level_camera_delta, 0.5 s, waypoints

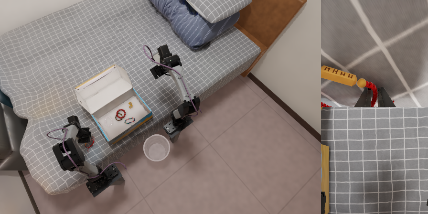R -5 953 648, -28 88 38, 80 0 60, 90. L -495 1236 280, 8 100 -2, -7 2 100, 5. Camera 1460, 0 92 39, 100 0 0

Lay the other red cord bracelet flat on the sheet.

R500500500 L498504500501500501519
